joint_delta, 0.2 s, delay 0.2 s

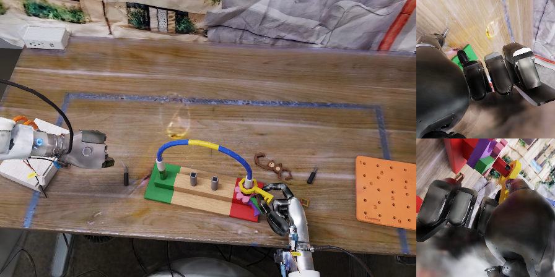R joints -90 -21 -9 -105 -2 21 -15, 433 -138 112, 57 82 -1, -82 57 8, 9, tips 3 -151 240, 1 -169 239, 9 -146 145, 33 -145 138, 48 -147 128. L joints 44 74 7 -104 93 -65 28, 472 296 159, 49 11 -87, 21 -98 0, 28, tips -37 150 231, -36 186 231, -13 155 133, 7 158 128, 24 168 121. Camera -8 -32 1105, 51 4 -86, 8 -100 0

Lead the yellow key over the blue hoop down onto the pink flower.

R505496497510505488510491i500500500 L500500500500500500500503i500500500m500500500l500500500
